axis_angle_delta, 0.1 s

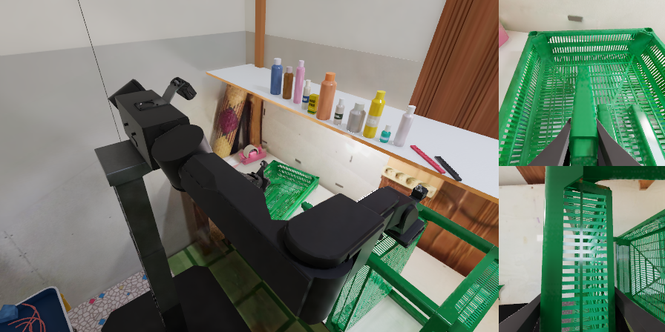R 400 -546 372, 51 -3 -86, -5 -100 1, 56. L 494 74 109, 84 17 -51, 21 -98 1, 21. Camera -181 -690 900, 49 66 -56, 80 -59 0

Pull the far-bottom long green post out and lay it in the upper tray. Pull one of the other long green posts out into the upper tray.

right position: 0.1 0.9 0.1; rotation: 0.47 0.26 0.84 1.6; gripper: 1.5
left position: -0.3 -0.5 -1.5; rotation: -0.17 0.99 0.02 6.1; gripper: 0.0
